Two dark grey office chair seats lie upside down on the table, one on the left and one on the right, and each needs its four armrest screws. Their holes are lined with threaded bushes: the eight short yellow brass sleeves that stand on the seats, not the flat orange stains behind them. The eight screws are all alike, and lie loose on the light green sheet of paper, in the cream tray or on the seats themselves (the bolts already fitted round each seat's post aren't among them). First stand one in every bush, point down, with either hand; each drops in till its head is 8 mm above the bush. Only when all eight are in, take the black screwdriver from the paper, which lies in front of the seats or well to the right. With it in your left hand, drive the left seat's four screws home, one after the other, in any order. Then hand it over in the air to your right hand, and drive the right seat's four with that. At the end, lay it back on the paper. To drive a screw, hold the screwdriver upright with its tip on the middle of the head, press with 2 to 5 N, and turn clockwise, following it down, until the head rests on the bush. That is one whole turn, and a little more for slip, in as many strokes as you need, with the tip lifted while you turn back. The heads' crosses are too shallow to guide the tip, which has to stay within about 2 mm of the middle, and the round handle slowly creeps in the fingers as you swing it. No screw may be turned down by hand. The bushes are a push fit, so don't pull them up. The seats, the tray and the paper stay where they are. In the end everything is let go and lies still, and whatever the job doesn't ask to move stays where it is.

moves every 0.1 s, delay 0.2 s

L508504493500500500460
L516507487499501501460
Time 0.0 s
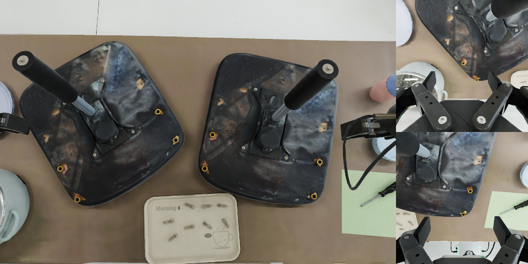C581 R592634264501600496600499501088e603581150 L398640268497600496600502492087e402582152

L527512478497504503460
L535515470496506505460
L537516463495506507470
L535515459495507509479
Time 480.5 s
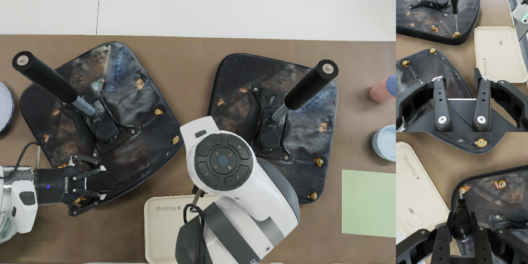C581 R509662248499600498532502595026e586585156 L451662239573568504505500400045e387582122

R503496498500451500490
R503498499500471499490
R503500500500487499490
R502502500500493499490
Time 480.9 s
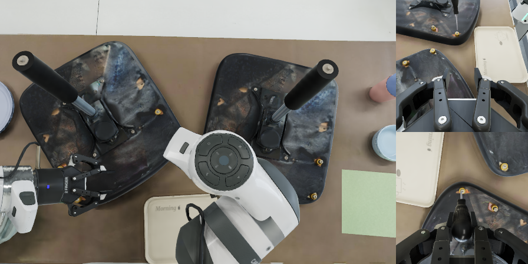C581 R509661248499600498472501596026e586585156 L451662239573568504505500400045e387582122

R502502501500495499490
R502503502501496499490
R501502502501497499490
R500502503501497499490
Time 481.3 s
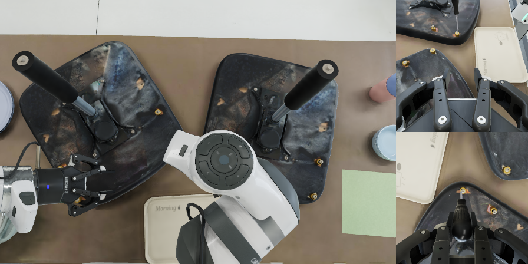C581 R510662248499600498466502594026e586585156 L451662239573568504505500400045e387582122

R500501503501497499490
R500501504501497499490
R500501504501497499490
R500501504501497499490
R500501504502497499490
R500501504502497499490
R500501504502497499490
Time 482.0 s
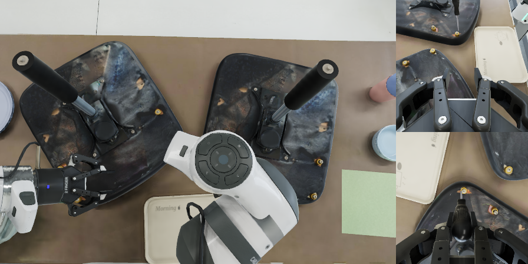C581 R510663248500600497466502594026e586585156 L451662239573568504505500400045e387582122

R500501503
R500501502
hold
R500501501
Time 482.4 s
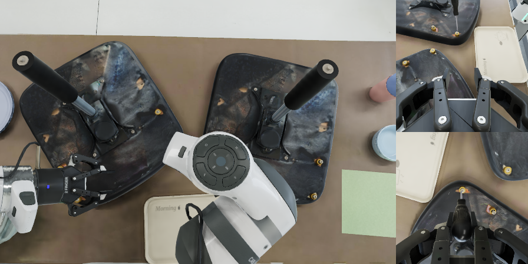C581 R510663248500600499463501593026e586585156 L451662239573568504505500400045e387582122

hold
hold
R500501500
hold
R500501500
R500502500
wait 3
R501501500
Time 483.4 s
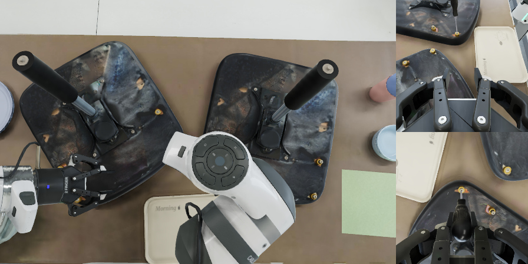C581 R510664249501600499463501593026e586586157 L451662239573568504505500400045e387582122

R501501500
R501502499
R500502499
R500502499
R500502499
R500502499
R500502499
R500502499
R500502499
R500502499
R500502499
R500502499
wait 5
R501502499499502500490e500500500
R501502499499506500490e500500500
R501502499499511500490e500500500
R501501499500518500490e501500500
R501501498500524500490e501500499
R501501498500529500490e501500499
R501501498500533500490e501499499
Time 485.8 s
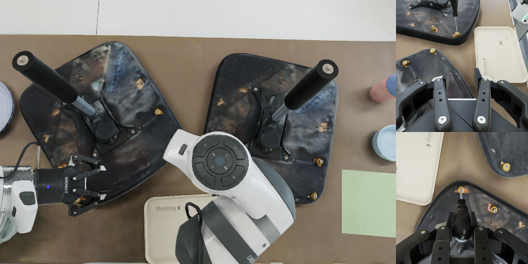C581 R510664249500600499473501596026e586586157 L451662239573568504505500400045e387582122

R501501498500535500490e501499499
R501501497500536500490e501499498
R501501497500535500490e501499498
R501500497500534500490e501499498
